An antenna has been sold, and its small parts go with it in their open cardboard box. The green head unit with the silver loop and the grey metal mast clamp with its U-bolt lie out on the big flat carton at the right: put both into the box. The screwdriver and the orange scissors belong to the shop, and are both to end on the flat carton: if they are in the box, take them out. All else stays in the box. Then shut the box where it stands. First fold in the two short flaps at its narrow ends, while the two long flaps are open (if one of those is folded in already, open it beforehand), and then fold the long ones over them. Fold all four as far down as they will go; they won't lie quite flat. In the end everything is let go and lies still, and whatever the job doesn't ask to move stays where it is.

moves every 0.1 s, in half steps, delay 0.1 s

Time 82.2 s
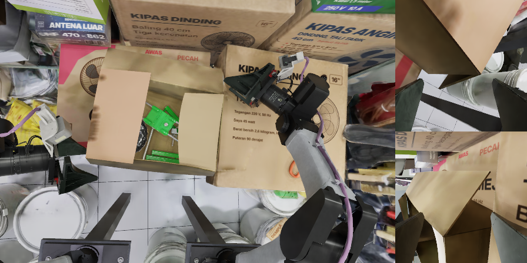C580 R546654302437540567552586497086 L460658242588547508538440429087

R503496501
R503496501
R503496503
R501496504
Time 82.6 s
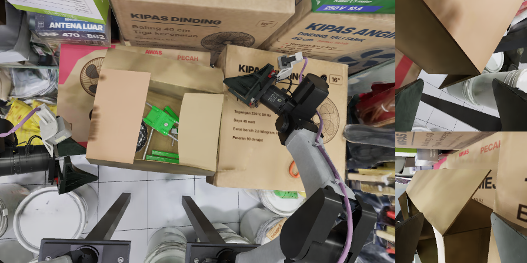C580 R546654301437540566552586498086 L460658242588547508538440430087

R503496503 L511502496496500500500
R503496503 L525504493493500498500
R503496503 L529502480487500499500
R503496503 L529496474482500498500
R503496503 L522482468480494499500
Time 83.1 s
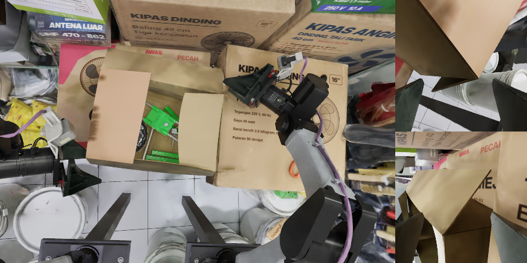C580 R546654301437540566552586498086 L464660238589545505537433436087

R501496504 L519470465478490498500
R501496504 L518458468474484495500
R503496503 L517454477471478492500
R503496503 L513452484469472491500
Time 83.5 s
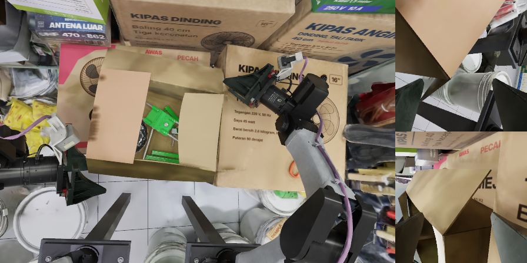C580 R546654301437540566552586498086 L467655232591542504538424447087

R503496503 L513450489466468489500
R501496504 L512450493466464489500
R501496504 L511450494467462487500
R501496504 L509450496467460487500
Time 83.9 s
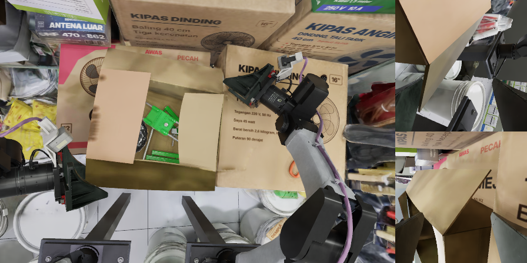C580 R546654301437540566552586498086 L468648230592538513540413471087

R503496503 L507452497467460487500
R503496503 L506450500467460487500
R503496503 L504452500470460488500
R501496504 L505450502470458488500
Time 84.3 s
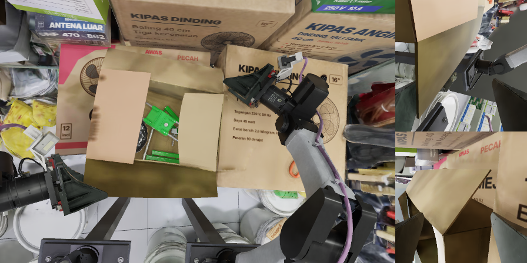C580 R546654301437540566552586498086 L469642230590535525538408491087

R501496504 L504448505472456487500
R501496504 L505440509474454488500
R503496503 L506434511474452488500
R503496503 L510422520476452488500
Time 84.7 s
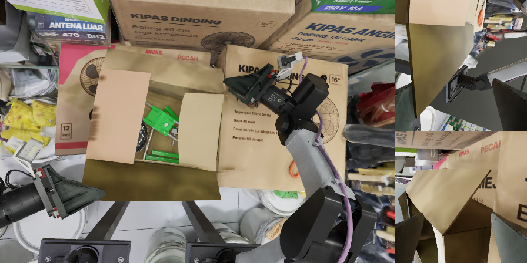C580 R546654301437540566552586498086 L469635231584536541536407508087

R503496503 L513416529476452488500
R501496504 L520416542479460489500
R501496504 L529422547476468488500
R501496504 L531444559474478493500
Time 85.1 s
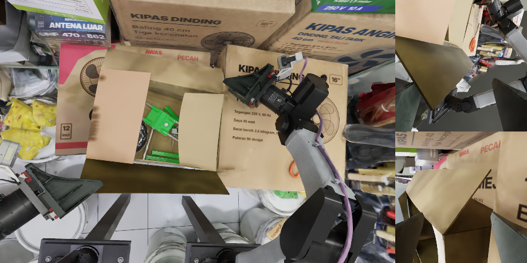C580 R546654301437540566552586498086 L471623238574536556535407513087

R501496504 L527462571477484500500
R501496504 L522480581485490510500
R501496504 L520498587489494517500
R501496504 L539510562497504525500
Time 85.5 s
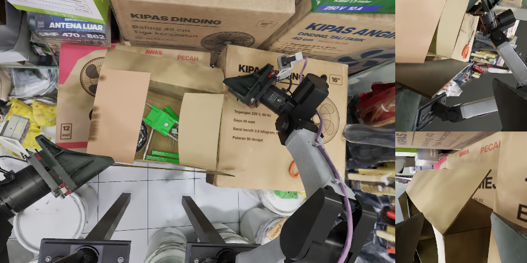C580 R546654301437540566552586498086 L477621249573542553537409521087

R501496504 L556514541505514530500
R501498502 L566502511511516528500
L568492498516514524500
L570486486516512520500
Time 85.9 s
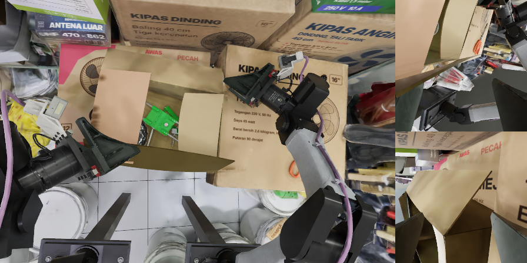C580 R546654302437540567552586498086 L490626250575551543550415514087

L548482490514506514500
L550490492511504511500
L562500494506506511500
L577504490506508511500
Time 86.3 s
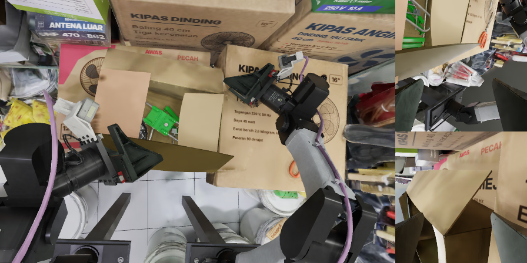C580 R546654302437540567552586498086 L499625247576552539554416506087

L552502497504502509500
L553508505502500510500
L563512513502502510500
L574510515505506509500
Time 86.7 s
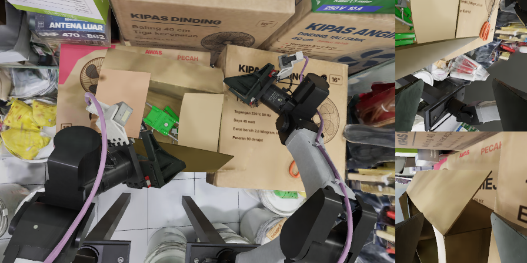C580 R546654302437540567552586498086 L510628244577555532558418501087

L552508542509504507500
L530504563513500506500
L517500568517498504500
L509500557519500504500
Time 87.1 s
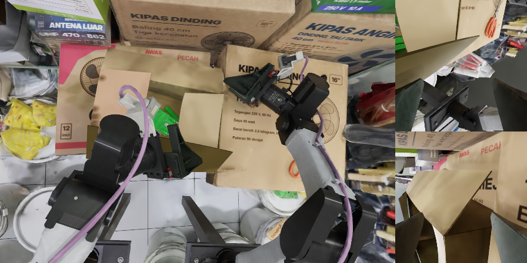C580 R546654302437540567552585498086 L517635249577558527561420500087

L504498550520500503500
L503496546520500503500
L500494540519498504500
L500498540519498504500
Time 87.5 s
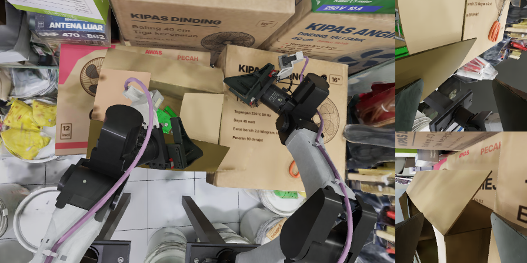C580 R546654302437540567552586498086 L518636251578557527560420497087

L498500539517496504500
L497506537515496507500
L495512536516494509500
L493506537516494509500
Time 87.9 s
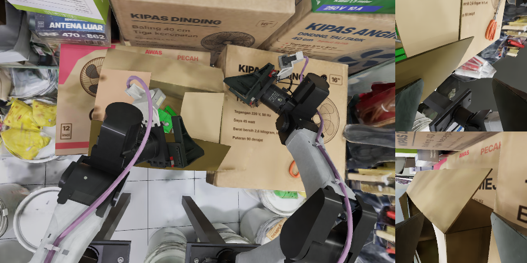C580 R546654302437540567552586498086 L519636252580554525557418495087

L492502535515492511500
L489502534515492511500
L489502534515490511500
L489500534515490511500
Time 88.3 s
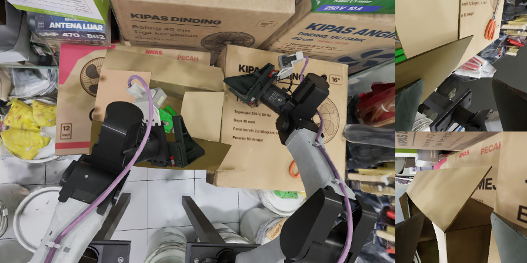C580 R546654302437540567552586498086 L519636252580554525557418494086

L489502534515490511500
L489502534515490511500
L489500534515490511500
L489502534515490511500
L489502534515490511500
L489502534515490511500
L489500534515490511500
L489500534515490511500
L489502534513490512500
L489502534513490512500
R472498506499500503500 L493506526515490511500
R446498514500500504500 L496510519518490513500
R424494518500498506500 L500516511518490513500
R413496514497494510500 L501520502516490515500
R442484509505490507500 L496520506514490514500
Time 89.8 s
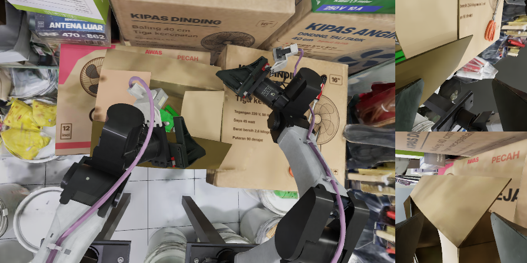C580 R538650307436535569552585505086 L520636252580553529558419490086

R462470506512482504500 L495520504507490512500
R479452506521476499500 L493518505504492511500
R491434510530470495500 L493518505504492511500
R498420505531464492500 L493518505504492509500
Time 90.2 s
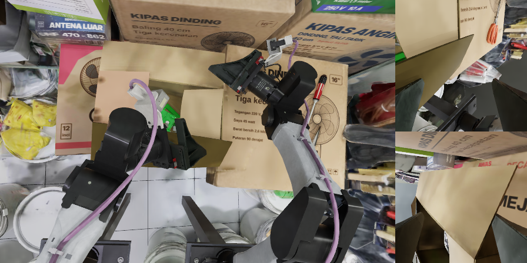C580 R534643309431530566551585515086 L520637252579554530559420489086

R504416499530460489500 L493518503504492509500
R505418479519462493500 L493518503504492509500
R509420467510466498500 L493518503504492509500
R509432450498472501500 L493518503502492510500
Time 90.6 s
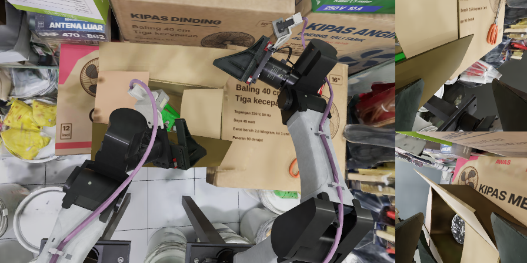C580 R533631306422532554549585521086 L520637252579553530559420489086

R505440440494478502500 L493518503502492510500
R500464434496482495500 L493518503502492510500
R496478429498488490500 L493518503502492510500
R485488431503486486500 L493518503502492510500
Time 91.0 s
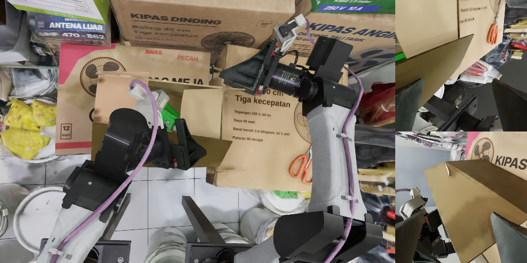C580 R533627293417539540547588510087 L520637252579553531559420489086

R476490430504486483500 L493516503502492510500
R479494446506488487500 L493516503502492510500
R474510454503488492500 L491516504501494508500
R469520458497486497500 L491516504500494506500
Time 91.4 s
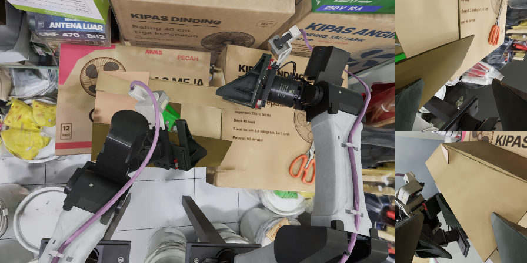C580 R531627286418544537551585512087 L520637252578554532560421488086

R466522455493486498500 L493516503500494506500
R472512466497488499500 L494516502500496506500
R479514472496492501500 L493516503500496506500
R482514475494494502500 L493514503500496506500
